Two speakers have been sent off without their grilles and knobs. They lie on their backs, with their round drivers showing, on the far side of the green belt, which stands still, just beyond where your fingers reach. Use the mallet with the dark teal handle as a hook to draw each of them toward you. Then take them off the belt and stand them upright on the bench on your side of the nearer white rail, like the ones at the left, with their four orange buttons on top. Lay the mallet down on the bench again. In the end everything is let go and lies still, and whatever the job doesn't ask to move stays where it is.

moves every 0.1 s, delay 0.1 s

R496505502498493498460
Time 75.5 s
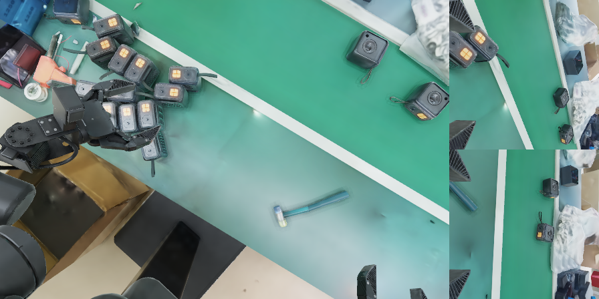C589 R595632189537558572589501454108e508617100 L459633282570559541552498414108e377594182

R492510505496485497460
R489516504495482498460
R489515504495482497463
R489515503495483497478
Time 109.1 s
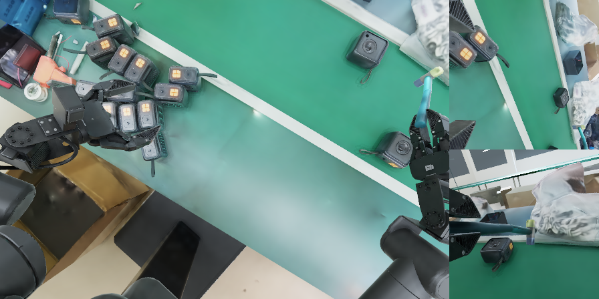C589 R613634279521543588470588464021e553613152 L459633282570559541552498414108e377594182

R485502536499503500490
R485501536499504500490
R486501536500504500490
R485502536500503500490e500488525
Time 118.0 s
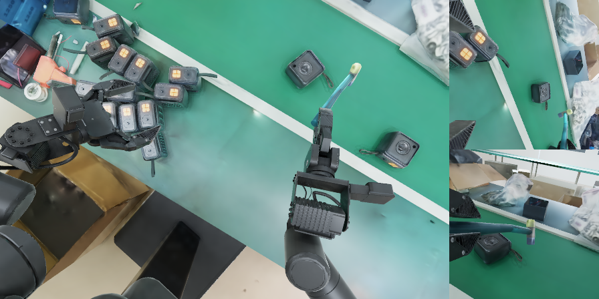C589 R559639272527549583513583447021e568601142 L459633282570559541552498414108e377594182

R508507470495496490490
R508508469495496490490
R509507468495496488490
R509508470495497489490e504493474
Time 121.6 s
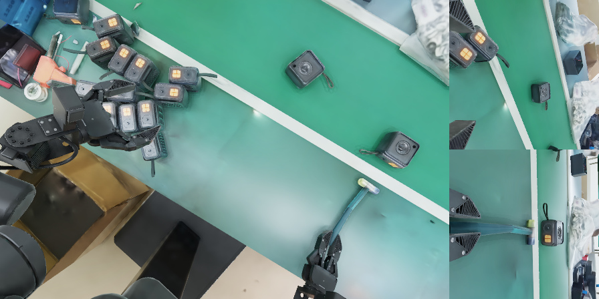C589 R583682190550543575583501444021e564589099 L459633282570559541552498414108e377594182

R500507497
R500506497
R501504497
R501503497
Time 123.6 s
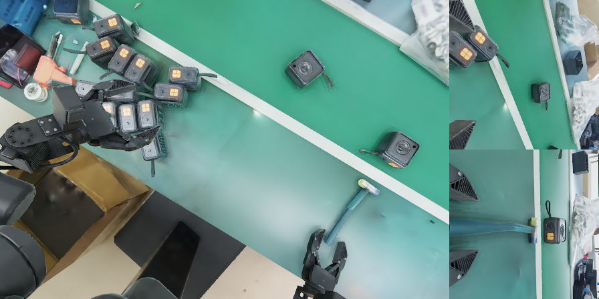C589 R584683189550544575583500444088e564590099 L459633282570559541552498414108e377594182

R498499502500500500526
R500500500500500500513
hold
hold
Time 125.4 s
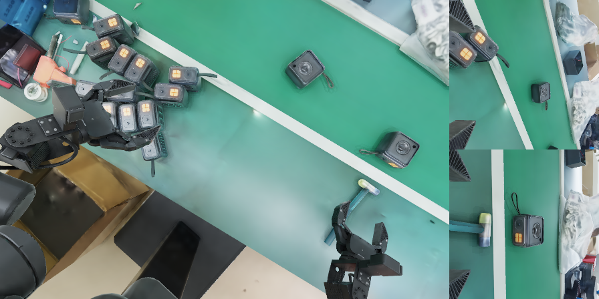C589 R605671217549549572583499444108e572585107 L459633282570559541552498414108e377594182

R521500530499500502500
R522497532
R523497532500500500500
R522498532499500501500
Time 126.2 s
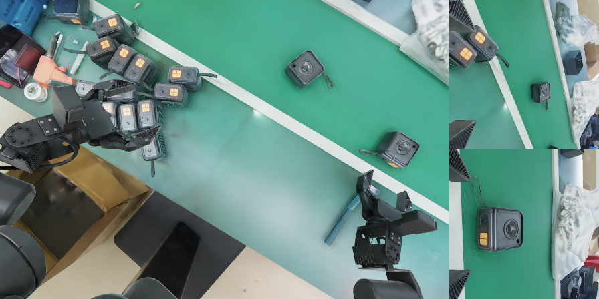C589 R621672238548553570583500444108e573592123 L459633282570559541552498414108e377594182

R510499515
R509499512
R506499510
R504499508500500501500
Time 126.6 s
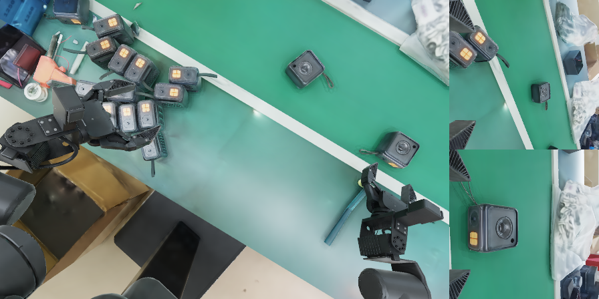C589 R624672242548553570582499443108e573593126 L459633282570559541552498414108e377594182

R504499507
R504499507
R503500507
R503500507
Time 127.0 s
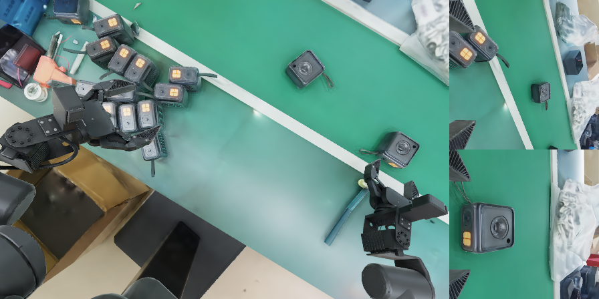C589 R625672244548554569582500443108e573594129 L459633282570559541552498414108e377594182

R503499505
R501499503
R500499502
hold
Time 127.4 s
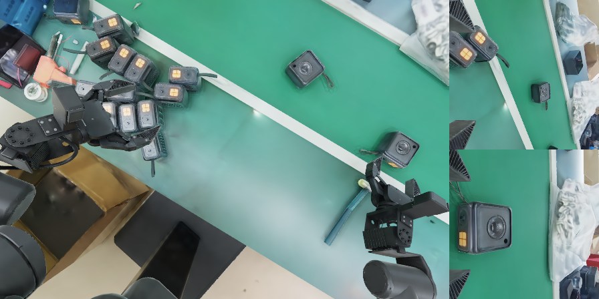C589 R626672246548554570582500443108e573595132 L459633282570559541552498414108e377594182

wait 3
R507508511499499500500
R513514520
R513513521
R507508511
R506507508
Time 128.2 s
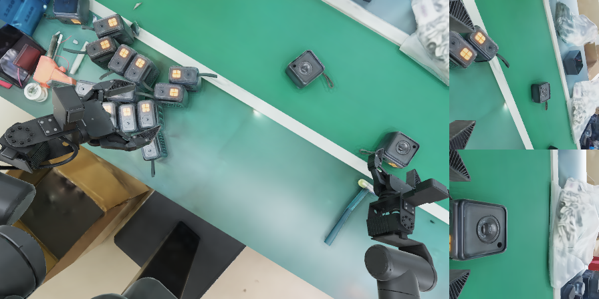C589 R631677253547554570583500444108e571598141 L459633282570559541552498414108e377594182

R507508510
R506507511
R505505508
R504505506
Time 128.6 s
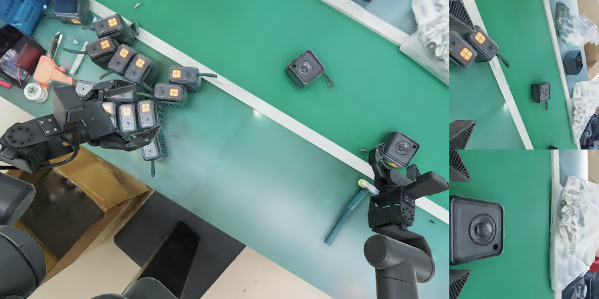C589 R633680256547554569583500444108e570599147 L459633282570559541552498414108e377594182

R503504505
R503503505
R503503505
R503504505
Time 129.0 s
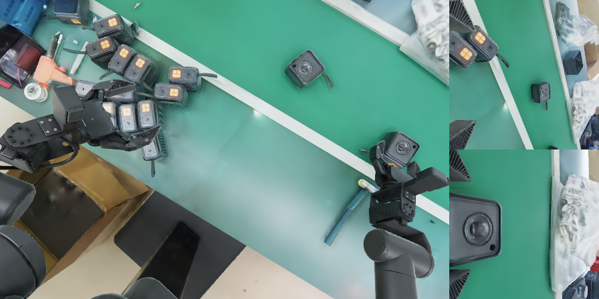C589 R635681258547554569583500444108e569599150 L459633282570559541552498414108e377594182

R502503504
R501501502
hold
hold
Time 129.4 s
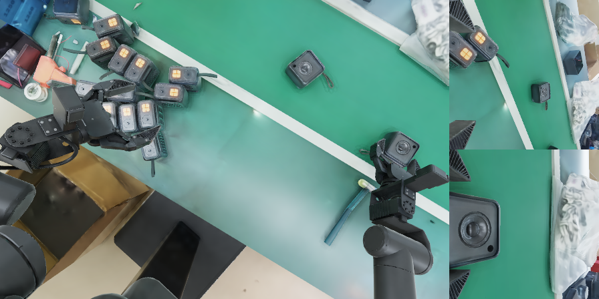C589 R635682259547554569583500444108e568600152 L459633282570559541552498414108e377594182

hold
R500500500500499500460
R500500500500499500460
R501500499500500500460
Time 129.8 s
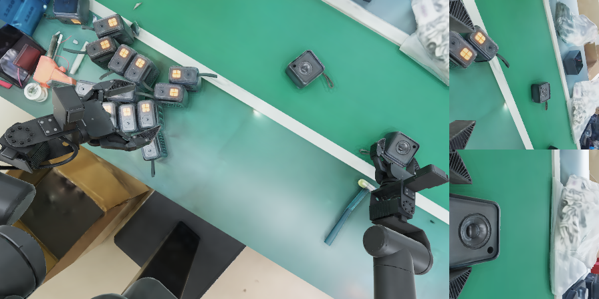C589 R635682259547554570583500445089e568600152 L459633282570559541552498414108e377594182

R500500499500500500460
R501500500500500500460
R501500500500500500460
hold
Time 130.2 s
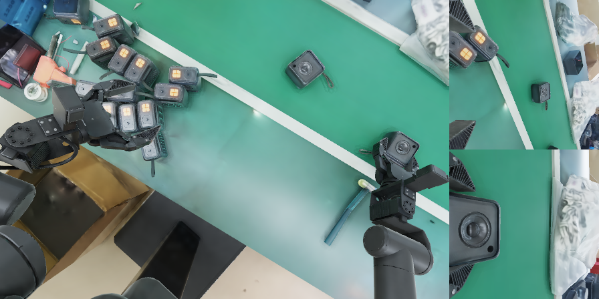C589 R635682259547554570583500445089e569599150 L459633282570559541552498414108e377594182

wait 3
R492485496498503505490
R484470492496506509490
R477471492497507511490
R474481492497508513490
R470491489495508515490
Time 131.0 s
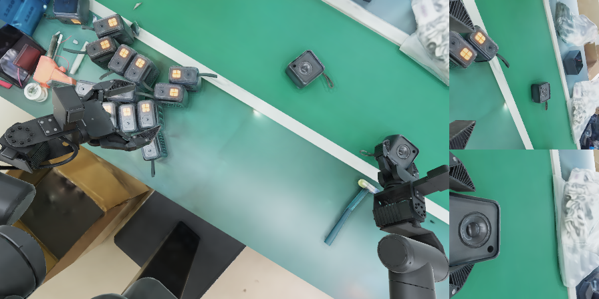C589 R626675254543567560575510435089e573595143 L459633282570559541552498414108e377594182

R472492489494509515490
R473491490495509514490
R472490490495509514490e497505496
R472492488495509514490e496507497
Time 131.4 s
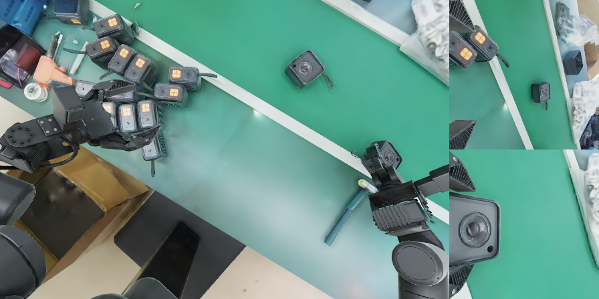C589 R612673248533582546560520423089e574594141 L459633282570559541552498414108e377594182

R470493490495509515490
R470494489494509515490
R471493490495509515490
R471494490495509515490
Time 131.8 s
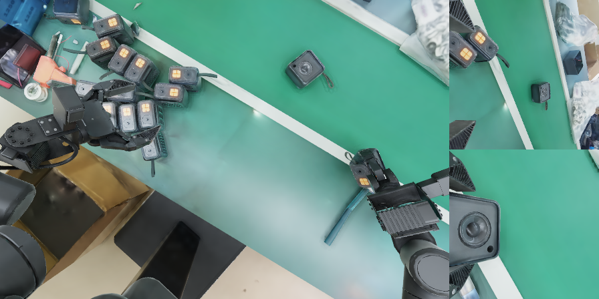C589 R600671243518592535543525413089e573596140 L459633282570559541552498414108e377594182

R471496489495509515490
R471496489495509515490
R471497488494509514490
R470498489494509514490e492510499
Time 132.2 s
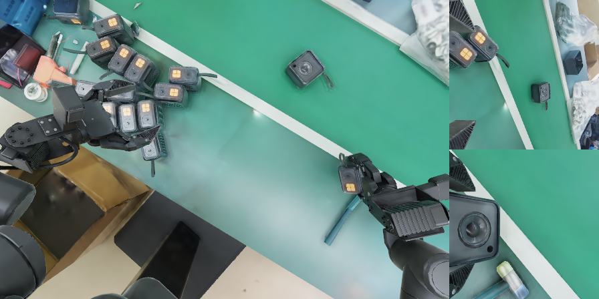C589 R588670237502597526524524406089e571598140 L459633282570559541552498414108e377594182

R469499489495508515490e492510498
R469500488495509516490
R470500487494509515490
R469499488494509515490
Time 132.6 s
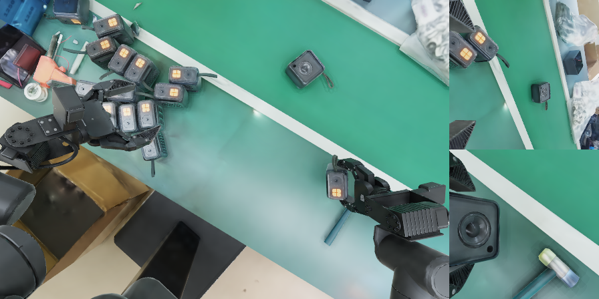C589 R577670233485597519508521403089e569601139 L459633282570559541552498414108e377594182

R469500488494509515490e501499494
R470500487494509515490e504496492
R473500486494508514490
R473500487495508514490
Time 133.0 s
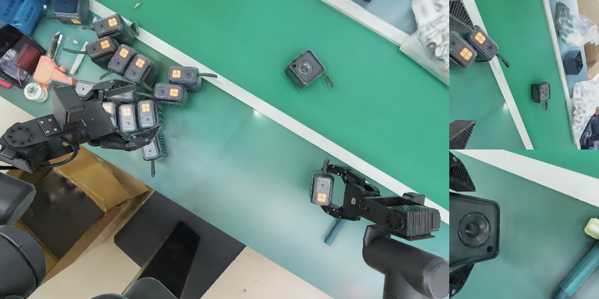C589 R564670228465593515490512401089e568602137 L459633282570559541552498414108e377594182

R475501488495507512490
R481500491496505509490
R486503494498503507490e501498496
R489506496498502505490e502498498
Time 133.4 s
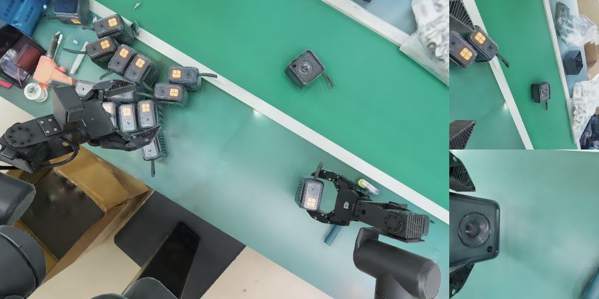C589 R556671225453587514481505402089e567603135 L459633282570559541552498414108e377594182

R495508496498502503490
R494506498499502503490
R494505499
R494504500500501502490
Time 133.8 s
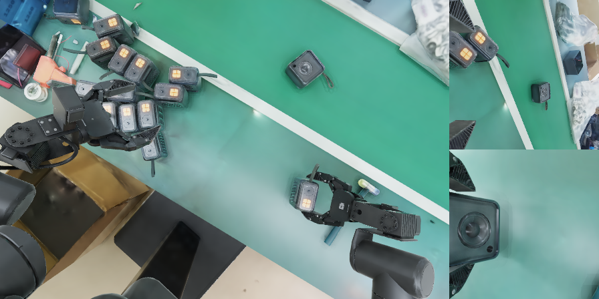C589 R554674223450586513478502402089e566603134 L459633282570559541552498414108e377594182

R494504500500501503490
R494505499499501503490
R495504499
R496501500
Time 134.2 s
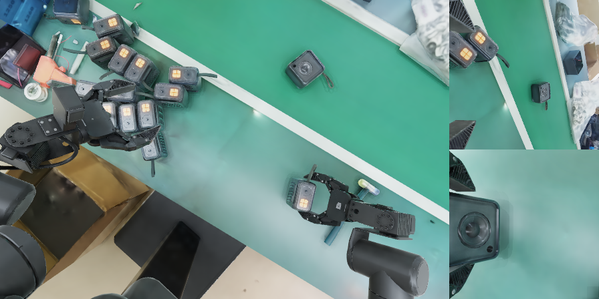C589 R553676222448584512476500403089e566604134 L459633282570559541552498414108e377594182

R497500501
R498499501
R498499501
R498499501
R498499501
R498499501
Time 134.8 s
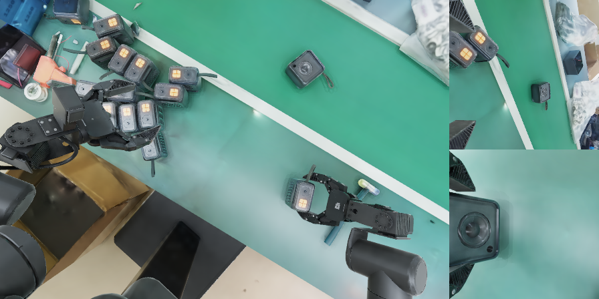C589 R552676222448584513476500403089e566604134 L459633282570559541552498414108e377594182

hold
hold
R500503500
R500505500
R500507500
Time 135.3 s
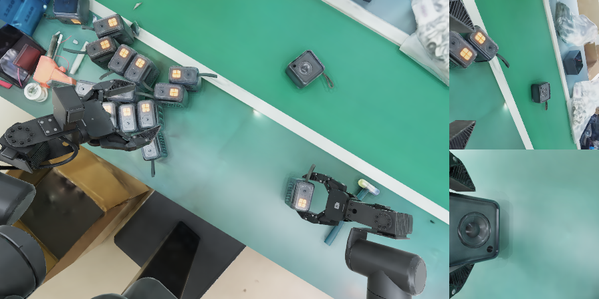C589 R552677222448584513476500403089e565604134 L459633282570559541552498414108e377594182

R500507500
R500507500
R500507500
R500507500
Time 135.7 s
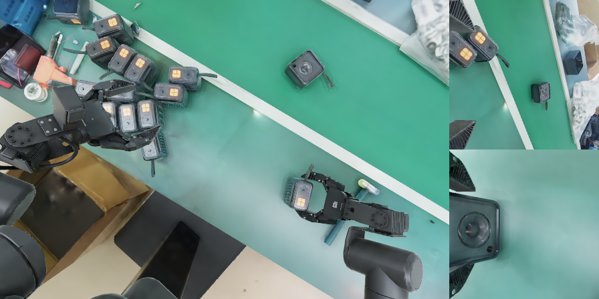C589 R552679223447584513477500403089e565605135 L459633282570559541552498414108e377594182

R500500500
R500500500
hold
hold
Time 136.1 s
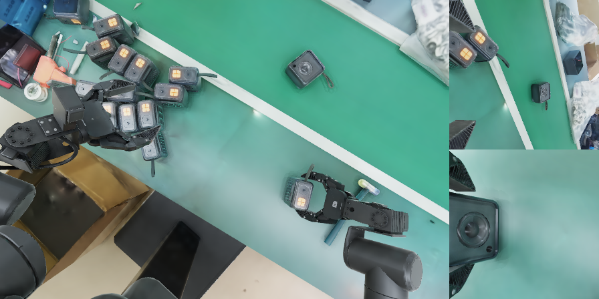C589 R552679223447584513476500403089e565605135 L459633282570559541552498414108e377595182

hold
R501501499500500500519 L513505505
R501501499500500500519 L526510509499499501500
R501500500500500500517 L535511510499499501500e499524544
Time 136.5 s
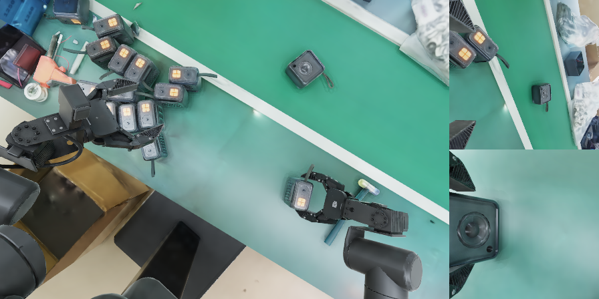C589 R552679223447584513477500403102e565605135 L465636284568561542554498416108e378599189

R501500500500500500509 L526505507e495512533
R505492499 L524507506499501501500
R510484497 L528511510
R515479496 L536508511500500500500
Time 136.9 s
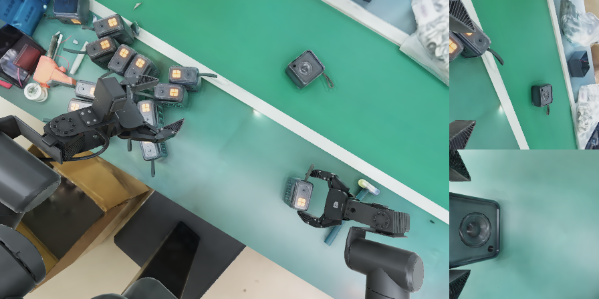C589 R554676222447584513477501403108e566604135 L474639287566562542554499416108e379606200

R511486498 L524506506
R513484497501498497500 L525506507499500501500e512514528
R516478494502496494500 L528511511e519517535
R521473494503495493500 L535509512500500501500
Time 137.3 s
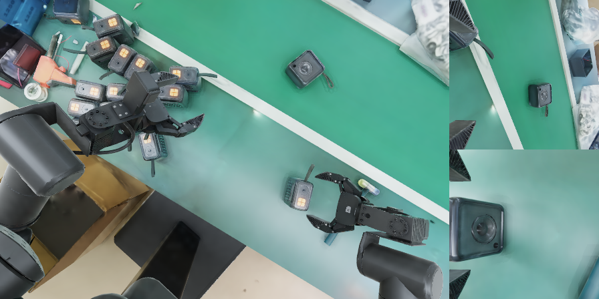C589 R560668221451586513480504402108e569601132 L486644291564564542555499417108e388614213

R514482496501497495500 L523506507
R512489497502496494500 L525505507499500500500
R511491495503494492500 L528511511
R513490495503494490500 L535510511499499501500e527511527
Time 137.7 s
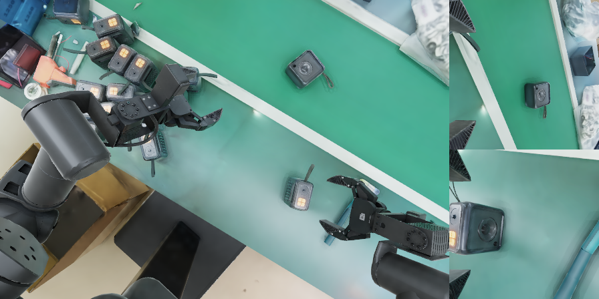C589 R565663219458590513486508401108e571597130 L495647294563565542556499417108e396619221

R508492498502496494500 L523507507e517505521
R506494498503496494500e508488494 L524506508
R508495497503495492500e509485491 L528511510499499501500
R510494495503494490500 L534511510499499502500
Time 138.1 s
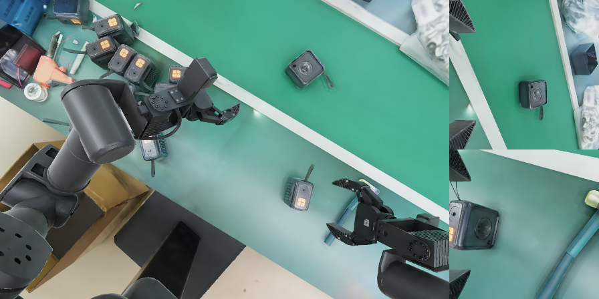C589 R568661218467593515493513401108e573594126 L506651298561567542558499418108e405622228

R506496498503496493500 L524506507
R505496497502496494500 L524506507499500500500
R507497496503495492500 L528511511499499501500e522500519
R508496497504494491500 L534511511499499501500e526499522
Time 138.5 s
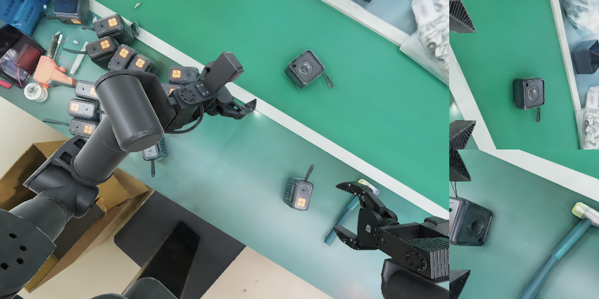C589 R572659217477596517501518402108e575590123 L517655301559569542559499419108e416624234

R505497497502496494500e506488494 L522507508
R504497497502496494500e506486494 L524506506499500501500
R509495496503494491500 L529510509499499502500
R509495496503494491500 L534511511e527495519
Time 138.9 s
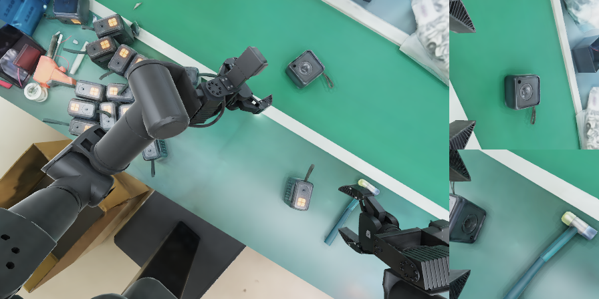C589 R574658216487597520511521403108e576586120 L527659305557571542560499420108e425623240

R505497497502496494500 L523507507e514494516
R504497498502496494500 L521508508499499502500
R506497497503495492500 L527510510
R507496496503494491500 L535510510499499501500e529491517
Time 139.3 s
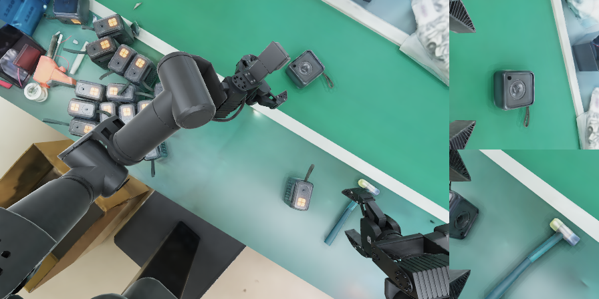C589 R578656215498597524521524405108e577583117 L539664309555572542561499421108e435621246

R504498496502496494500e503489494 L522507507e517492515
R504497497502496495500e503489493 L522507508500500502500
R509495496502495492500 L528511511499499502500
R509494496503494490500 L535510510
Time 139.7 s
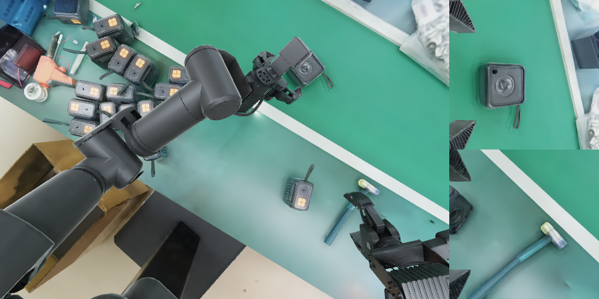C589 R581654214505596527528524407108e577580114 L548668312553574542562500422108e443618250

R504497497502496494500 L523506506499500501500
R505497496503495493500 L508502502
R511494495505492487500 Le496495510
R512494492505491486500 Le494496510
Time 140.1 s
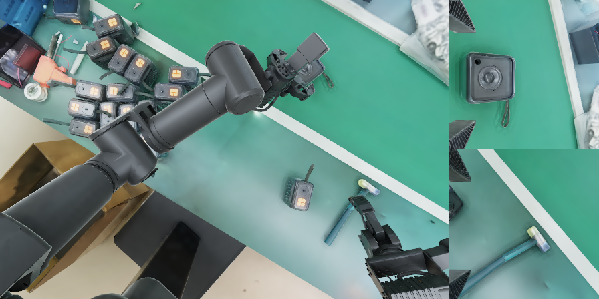C589 R585652213517593533540525412108e577576109 L554669313553575541562499422108e450615252

R510494492505490486500 L498500503
R511494492504491486500
R510495492504491486500
R511494493505491486500
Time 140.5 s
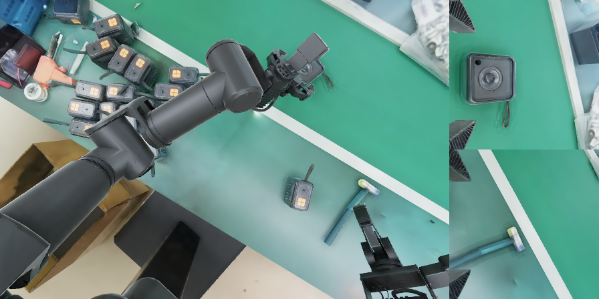C589 R591648211532583545559520422108e576569102 L554669314552575541562500422108e448614255

R511495492505491487500 Le495496508
R512495492505491486500 Le494495510
R512495491504492486500 L498501503
R504499493501496493500
